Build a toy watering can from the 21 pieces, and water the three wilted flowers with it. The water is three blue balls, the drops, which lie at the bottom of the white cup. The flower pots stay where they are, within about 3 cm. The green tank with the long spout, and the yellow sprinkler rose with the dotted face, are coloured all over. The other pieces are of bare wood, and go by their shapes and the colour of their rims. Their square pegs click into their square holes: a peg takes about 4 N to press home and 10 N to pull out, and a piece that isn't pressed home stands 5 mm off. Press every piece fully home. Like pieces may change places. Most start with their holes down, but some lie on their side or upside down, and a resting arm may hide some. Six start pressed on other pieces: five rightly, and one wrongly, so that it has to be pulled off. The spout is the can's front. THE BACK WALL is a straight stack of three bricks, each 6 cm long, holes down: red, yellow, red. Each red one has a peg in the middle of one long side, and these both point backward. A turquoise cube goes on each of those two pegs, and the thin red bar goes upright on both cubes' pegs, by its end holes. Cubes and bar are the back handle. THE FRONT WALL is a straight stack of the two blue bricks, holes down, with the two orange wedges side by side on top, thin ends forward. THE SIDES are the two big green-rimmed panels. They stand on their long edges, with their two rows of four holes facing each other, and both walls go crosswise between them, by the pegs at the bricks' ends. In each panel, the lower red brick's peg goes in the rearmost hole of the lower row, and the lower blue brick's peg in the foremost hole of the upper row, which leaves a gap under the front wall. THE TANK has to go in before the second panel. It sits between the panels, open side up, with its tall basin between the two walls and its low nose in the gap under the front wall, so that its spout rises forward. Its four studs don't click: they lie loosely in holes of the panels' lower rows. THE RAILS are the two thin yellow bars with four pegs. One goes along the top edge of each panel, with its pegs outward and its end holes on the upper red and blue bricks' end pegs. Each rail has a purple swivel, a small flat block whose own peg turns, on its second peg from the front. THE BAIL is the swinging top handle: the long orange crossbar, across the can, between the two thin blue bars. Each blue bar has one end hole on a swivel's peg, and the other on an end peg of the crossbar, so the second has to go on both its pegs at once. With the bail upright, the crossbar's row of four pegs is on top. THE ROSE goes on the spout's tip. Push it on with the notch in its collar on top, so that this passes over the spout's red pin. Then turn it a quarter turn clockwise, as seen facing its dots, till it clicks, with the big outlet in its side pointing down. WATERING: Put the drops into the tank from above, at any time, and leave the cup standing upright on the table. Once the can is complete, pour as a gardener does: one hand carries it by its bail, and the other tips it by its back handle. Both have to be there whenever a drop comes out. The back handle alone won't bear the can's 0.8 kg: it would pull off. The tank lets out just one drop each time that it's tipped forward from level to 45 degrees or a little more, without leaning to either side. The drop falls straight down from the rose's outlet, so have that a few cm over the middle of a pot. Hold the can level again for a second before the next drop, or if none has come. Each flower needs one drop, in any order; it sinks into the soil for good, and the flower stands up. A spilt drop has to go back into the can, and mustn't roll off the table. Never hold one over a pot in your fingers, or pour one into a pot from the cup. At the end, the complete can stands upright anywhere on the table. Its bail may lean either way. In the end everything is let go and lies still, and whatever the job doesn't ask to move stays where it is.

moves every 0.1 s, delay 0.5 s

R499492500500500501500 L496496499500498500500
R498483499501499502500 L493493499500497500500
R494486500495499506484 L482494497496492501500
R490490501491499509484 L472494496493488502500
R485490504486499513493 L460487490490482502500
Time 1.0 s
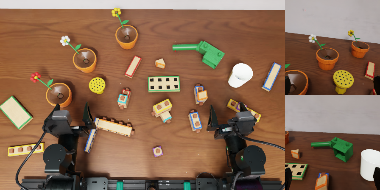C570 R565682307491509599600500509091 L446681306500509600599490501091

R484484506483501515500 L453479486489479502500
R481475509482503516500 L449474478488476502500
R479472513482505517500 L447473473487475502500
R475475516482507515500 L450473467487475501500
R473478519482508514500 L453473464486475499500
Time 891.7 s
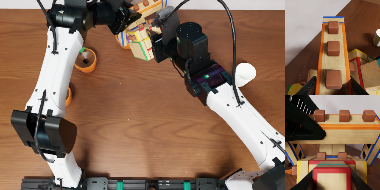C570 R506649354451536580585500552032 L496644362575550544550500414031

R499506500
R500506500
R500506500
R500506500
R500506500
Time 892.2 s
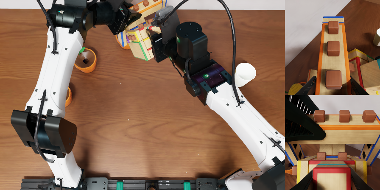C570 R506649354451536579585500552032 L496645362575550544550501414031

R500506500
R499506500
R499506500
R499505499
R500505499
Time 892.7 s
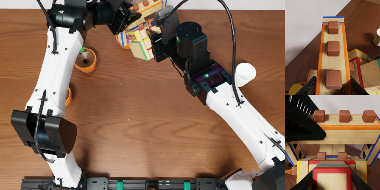C570 R506649354451536579585500552032 L496645362575550544551501414031

R500505500
R500505500
R500505499
R499505499
R501505497 L501498499
R502505496 L502497498
R505504491 L504494494
R508503485 L506490490
R512502479 L508486486
R515501473 L510481483
R514501472 L508476483
R513503472 L505474484503498499490
R510510475499497498500 L501476487504498500490
R508517478498497498500 L499479491504497500490
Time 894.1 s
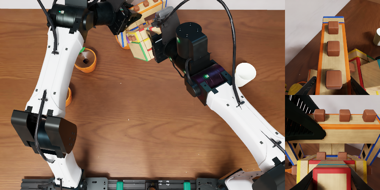C570 R506650354452537579585500552032 L497645361574551543550500413031

R506523481498496498500 L497482494504497501490
R505527482498496498500 L496483494505497501490
R504528483497496497500 L496483494505497501490
R504529483497496497500 L497482493506497501490
R504530484497496497500 L497482492505497500490
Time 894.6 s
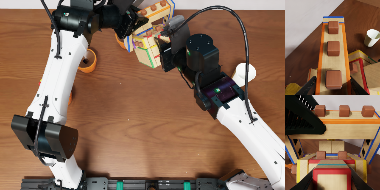C570 R512648346453535581587501550032 L501642356576551540548497412031

R504532484496496496500 L498483492505498500490
R503535486495496496500 L499484491504498500490
R503536487496496496500 L500485491504498500490
R503536487496496496500 L500485490504499500490
R503537487495497496500 L501484488504499499490
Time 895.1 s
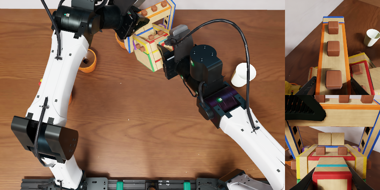C570 R514652343453533582587501550032 L502642355575552541549497413031

R502534488495496495500 L501484488504499499490
R501533489495496495500 L501484487504500498490
R501532490496496495500 L502484487503500498490
R501530491496497496500 L503485487502500498490
R501530491496497496500 L503486486502500498490
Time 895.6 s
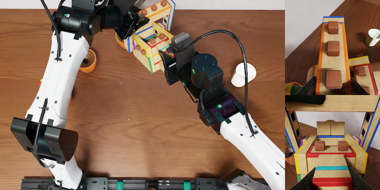C570 R515656341453532582587501550032 L501642356574552542550498413031

R501530492496497496500 L504486486502500498490
R501528492496497496500 L504486486502501498490
R501527493496497496500 L504487486501501497490
R501526493496498496500 L504488487
R501524494496498496500 L504489487
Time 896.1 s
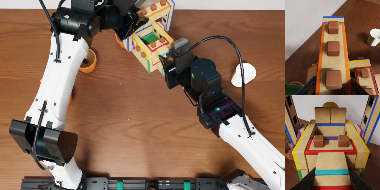C570 R515661340452533581586501550032 L501641355573552544551500414031

R501523494496498496500 L504489487
R501522494497498496500 L504489487
R500522494497497496500 L504489487
R500521494497497496500 L504490487
R500520494496497497500 L504490488
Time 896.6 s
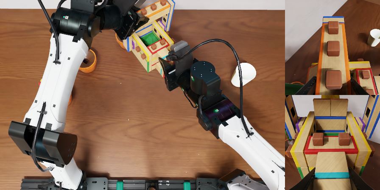C570 R515663339452534581586501551032 L501640355573552544551501414031

R501520494497498497500 L504490488
R501519494497498497500 L504490488
R501520494497498497500 L504490487
R501519494496498497500 L504490488
R501519494496498497500 L504490488
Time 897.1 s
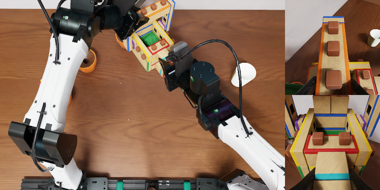C570 R515664339452534581586501551032 L501640355573552544551501414031

R501519494497498497500 L504490487
R501519494497498497500 L504490487
R501519494496498497500 L504490488
R501519494496498497500 L504490488
R501519494496498497500 L504490488
R501519494496498497500 L504490488
R501519494497498497500 L504490487
R501519494497498497500 L504491488
R501519494496498497500 L505493490
R502519494496499496500 L506496491499502498490
R502519494497499496500 L506498492498502498490
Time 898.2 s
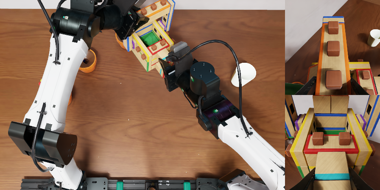C570 R515664339452534581586501551032 L501640355573552545551502414031

R502518495497499497500 L506499493498502498490
R502517495497499497500 L505499493498501498490
R502517495497499497500 L505499493498501498490
R502517495497499497500 L505500493498501498490
R502517495497499497500 L505500493498502498490
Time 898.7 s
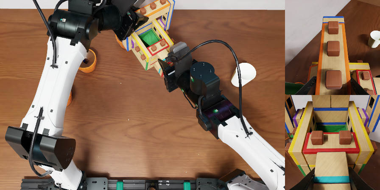C570 R515665339451534580585501552032 L501637354573551546552503414031

R502517495497499497500 L505500494498502498490
R501515495497499498500 L505500494498502498490
R500511496498499498500 L504500495
R500506498 L502500496
R500503499 L500500497
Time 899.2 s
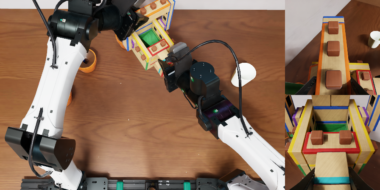C570 R515665339451535580585501552032 L501637353573550546552503414031

R499502498 L500500498
R499502498 L500500498
R499502498500499500534 L500500498
R499502499500499500534 L500500498
R499501499500499500517
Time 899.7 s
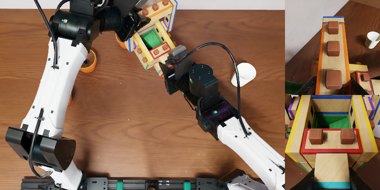C570 R516668338452537579586500552032 L502637352574550545550502414031

L496502501
R499498499 L494502503501497502490
R499498499 L494504503500497502490
R499498498 L494505504500497502490
R499498499 L495506505500497502490
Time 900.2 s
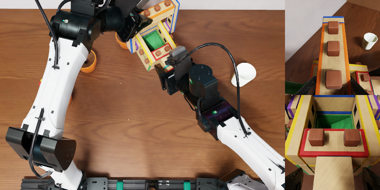C570 R516669338452538579586499552065 L504637351576549542549500413031

R499498499 L495506505500498502490
R499498499 L495506506500497502490
R499498499 L495505506500498502490
R499498499 L495505506500498502490
R499498499 L495505506501498502490
